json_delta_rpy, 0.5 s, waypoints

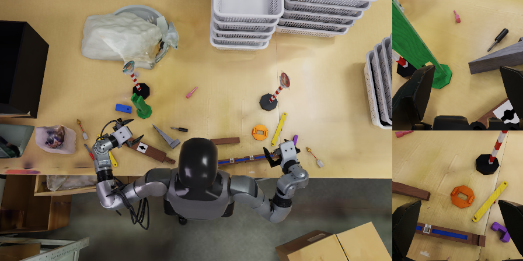R 175 -273 193, 72 35 -59, 41 -91 -3, 82. L 200 274 138, 62 -62 -48, -77 -60 -22, 68. Camera -48 9 1340, 21 2 -98, 10 -100 0

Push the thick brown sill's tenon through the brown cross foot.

{"left": {"position": {"x": -38.2, "y": -18.7, "z": -66.7}, "rotation": {"roll": 7.2, "pitch": 10.3, "yaw": -30.3}, "grip": 0.83}}
